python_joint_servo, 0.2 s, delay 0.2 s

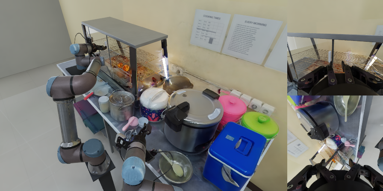R joints 132 -117 134 -171 -81 -49, 221 129 420, 55 72 -42, -74 19 -64, 88. L joints 150 -62 69 -168 -126 190, 432 1011 533, 89 37 -27, 39 -92 4, 36. Camera -53 -297 1062, 45 64 -63, 82 -58 0
right.servo_j([2.309, -2.049, 2.347, -2.991, -1.419, -0.850])
right.gripper.move(0.088)
left.servo_j([2.613, -1.087, 1.204, -2.924, -2.197, 3.314])
left.gripper.move(0.036)

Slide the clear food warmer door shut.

left.servo_j([2.652, -1.009, 1.099, -2.942, -2.175, 3.315])
